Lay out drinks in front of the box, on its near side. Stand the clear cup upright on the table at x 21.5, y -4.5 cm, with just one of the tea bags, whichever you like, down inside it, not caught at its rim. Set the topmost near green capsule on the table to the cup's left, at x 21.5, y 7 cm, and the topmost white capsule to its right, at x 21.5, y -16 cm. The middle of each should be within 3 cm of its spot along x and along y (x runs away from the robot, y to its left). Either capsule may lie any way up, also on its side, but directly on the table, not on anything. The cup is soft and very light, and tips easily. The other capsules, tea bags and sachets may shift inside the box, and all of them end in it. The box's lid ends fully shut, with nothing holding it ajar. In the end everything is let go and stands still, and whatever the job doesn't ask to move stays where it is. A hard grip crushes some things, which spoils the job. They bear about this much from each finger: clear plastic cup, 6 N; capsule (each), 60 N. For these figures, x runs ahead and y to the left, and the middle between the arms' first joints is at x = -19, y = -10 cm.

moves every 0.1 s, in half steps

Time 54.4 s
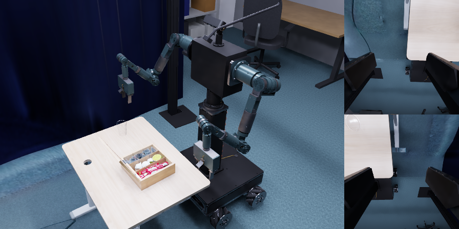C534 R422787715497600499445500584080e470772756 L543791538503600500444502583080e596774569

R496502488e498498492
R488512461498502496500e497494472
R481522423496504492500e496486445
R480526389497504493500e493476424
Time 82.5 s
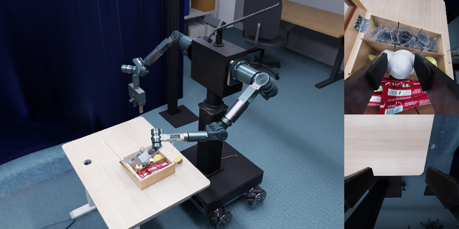C534 R444788685500600500446500584080e451755760 L460798576472578556574480565041e562744561

L500482500e504492486
L500476500e504490483
L501484496
L501494498
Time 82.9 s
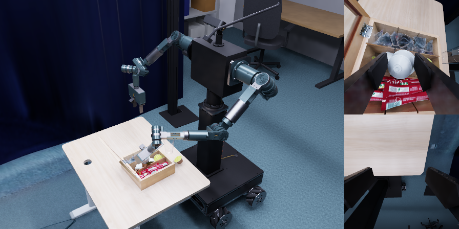C534 R444788685500600500446500584080e451755760 L460794576471578556574480565041e563743559

hold
hold
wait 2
L502502516497504498500e497500505
L506506557489514498500e489504517
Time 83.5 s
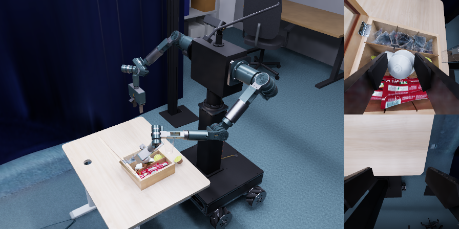C534 R444788685500600500446500584080e451755760 L461794578473580554575482564041e562743560

L512510609481526497500e484510532
L522510653474536495500e476512547
L533506679472544499500e474514557
L545500690472546503500e475516563
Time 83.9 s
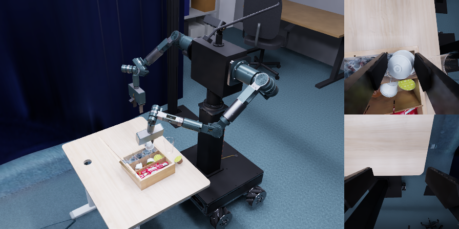C534 R444788685500600500446500584080e451755760 L466795611489590542590491543041e557746569

L555492687474542507500e479516561
L558486667479538510500e483512556
L552486628485530509500e488508544
L533490577491518506500e493504529
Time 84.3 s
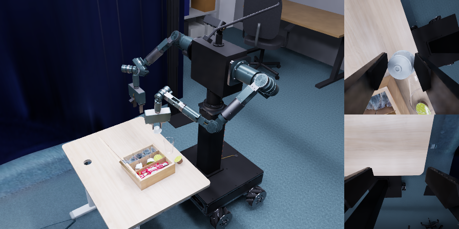C534 R444788685500600500446500584080e451755760 L477792643492595531598502519041e554748580

L512496529498506503500e498502511
L502500504
hold
hold
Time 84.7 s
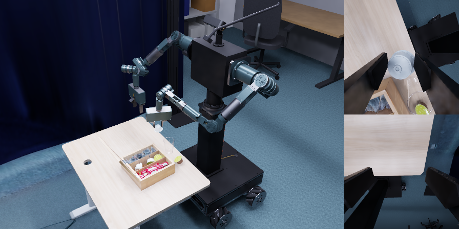C534 R444788685500600500446500584080e451755760 L478792645492595530598502518041e554749581

hold
L500512500
L500524500
L500528500
L500520500
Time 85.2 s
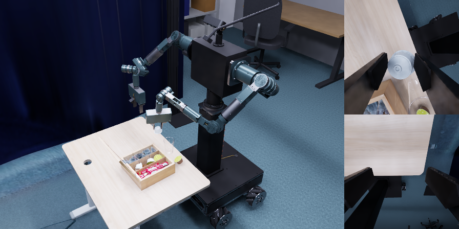C534 R444788685500600500446500584080e451755760 L478796645492595531598502519041e555750581

L503520499e509516515
L502526501e511520517
L501530503
L500522500
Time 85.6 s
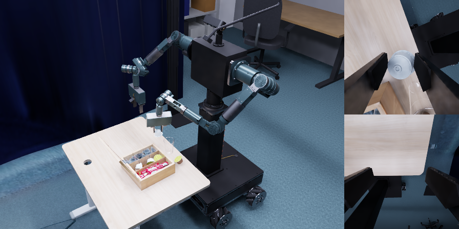C534 R444788685500600500446500584080e451755760 L478802644492595531598502519041e557753583

L502522501
L502524501
L503528499
L500522500e508514517
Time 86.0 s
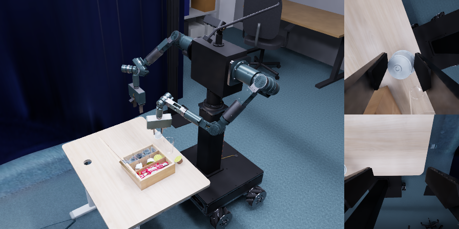C534 R444788685500600500446500584080e451755760 L478807644492595530598502519041e558755584

L500522500e508516520
L501524503
L502528501
L502522501
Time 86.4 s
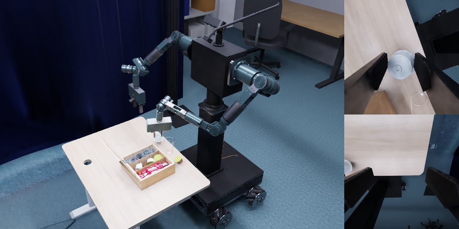C534 R444788685500600500446500584080e451755760 L478812645492595531598502519041e560757586

L500518500
L500520500
L500520500
L500518500e506510513
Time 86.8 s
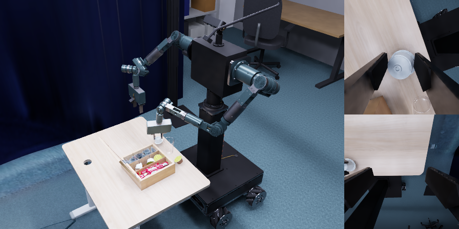C534 R444788685500600500446500584080e451755760 L478817644492595531598502519041e560758587

L502510501e506508513
L502500504
L500500500500500500519
L500500500500500500519
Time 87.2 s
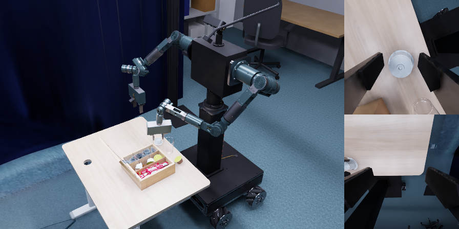C534 R444788685500600500446500584080e451755760 L478817645492595531598503519057e561759588

L500500500500502500505
hold
hold
hold
L500488500
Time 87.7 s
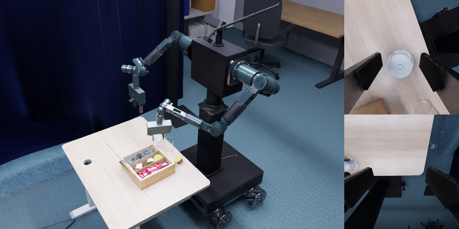C534 R444788685500600500446500584080e451755760 L478817644493595531598502518060e561759588

L500476500
L500476500
L500476500500500500495
L500472500500500500495
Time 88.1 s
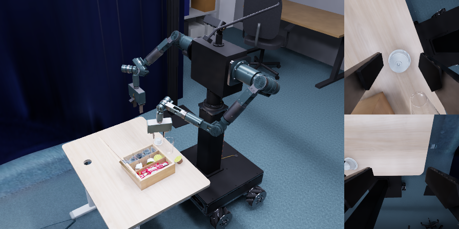C534 R444788685500600500446500584080e451755760 L479813644493595530598502518057e560758587

L498472499500500500494
L497484501500500500494
L497482501500500500494
L500474500500500500494
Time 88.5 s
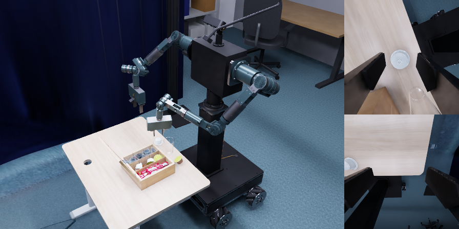C534 R444788685500600500446500584080e451755760 L479809644493595530598501518049e559757587

L500472500
L500484500
L497494501
hold
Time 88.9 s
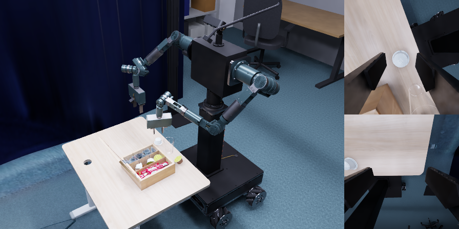C534 R444788685500600500446500584080e451755760 L478805645493595530598502518047e558756587

hold
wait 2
L488502475495490497500e494490494
L459502413486464488500e476466482
L432492348477438485500e460438469
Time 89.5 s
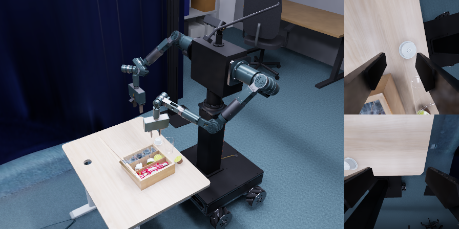C534 R444788685500600500446500584080e451755760 L472804632493597522593498537047e555751585

L429476320472428484500e455422466
L445466332475432486500e461422472
L466470392486454493500e476446482
L488486461495484497500e490478493
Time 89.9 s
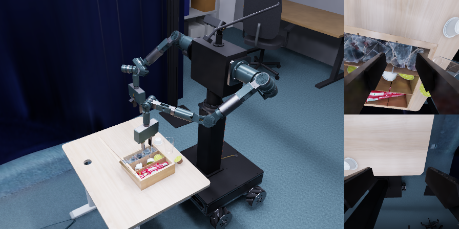C534 R444788685500600500446500584080e451755760 L462799602496600505569499572047e548738579

L497496493
hold
hold
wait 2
L502512501
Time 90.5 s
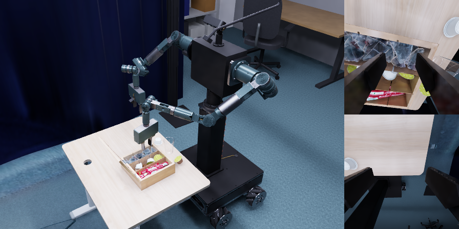C534 R444788685500600500446500584080e451755760 L462799602496600505569499572047e548737580

L502524501
L502516501
L502516501
L502524501e504502491
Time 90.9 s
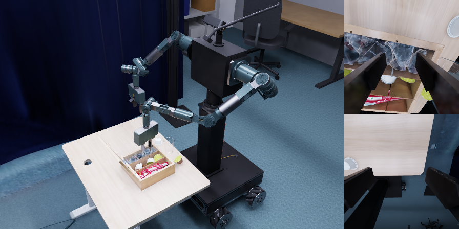C534 R444788685500600500446500584080e451755760 L463803603496600506569499572047e548738580

L502516501e502498489
L500512500
L500520500
L500520500
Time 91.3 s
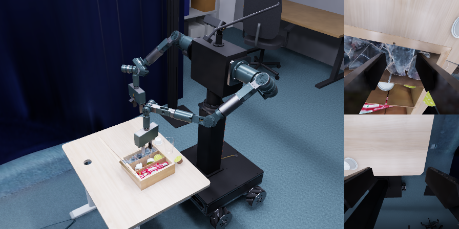C534 R444788685500600500446500584080e451755760 L463807603496600505569499572047e548739580

L500518500
L500516500
L502514501
L501508498
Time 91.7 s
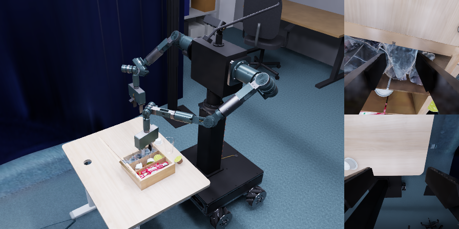C534 R444788685500600500446500584080e451755760 L463810603496600505569499572047e549739580

L501502498
L500500500500500500495
L500500500500500500495
L500500500500500500495
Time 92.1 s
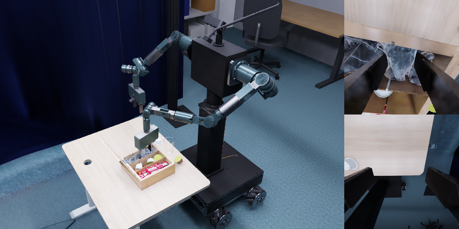C534 R444788685500600500446500584080e451755760 L463810603496600505569499572042e549739580

L500500500500500500495
L500500500500500500495
L500500500500500500495
L500500500500500500495
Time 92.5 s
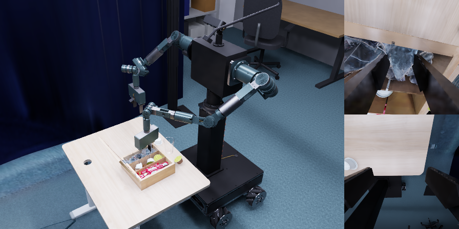C534 R444788685500600500446500584080e451755760 L463810603496600505569499572035e549740580

L500500500500500500495
L500500500500500500495
L500500500500500500495
L500500500500500500495
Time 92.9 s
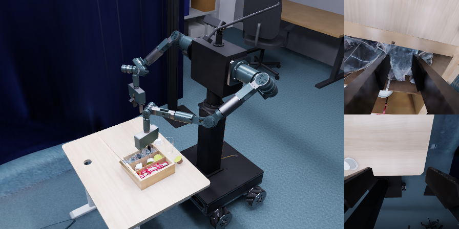C534 R444788685500600500446500584080e451755760 L463810603496600505569499572031e549740580

L500500500500500500495
L500500500500500500495
L500488500500500500508
L500476500
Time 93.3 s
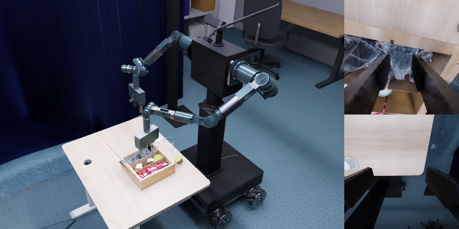C534 R444788685500600500446500584080e451755760 L463810603497600505569498572031e549739580

L500476500
L498476499
L498474499
L499476502
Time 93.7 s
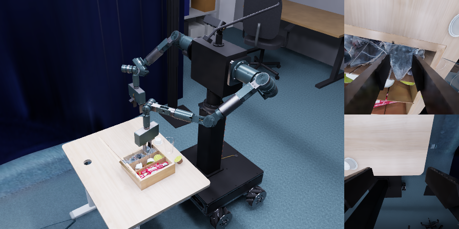C534 R444788685500600500446500584080e451755760 L463804603497600505570499572031e548738579

L499476502
L498472499
L498476499
L500476500
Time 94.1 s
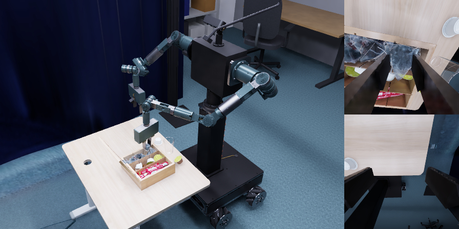C534 R444788685500600500446500584080e451755760 L463799603497600505570499572031e547736578

L500472500
L498476499e497486486
L498476499e497486486
L499472497
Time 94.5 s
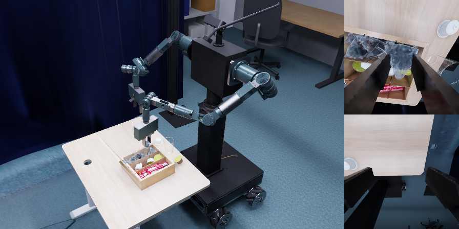C534 R444788685500600500446500584080e451755760 L463793603497600505570498572031e547734577

L500478500
L500490500
hold
hold
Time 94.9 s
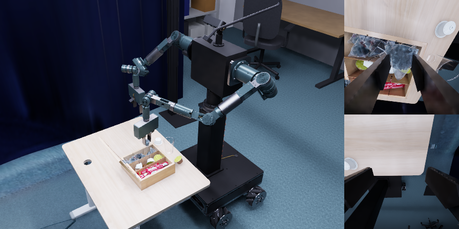C534 R444788685500600500446500584080e451755760 L463791603497600505570499572031e547733576

hold
L506500506e504506498
L523500515e511518490
L548498529496500499500e519530486
L571502542494500498500e527540484
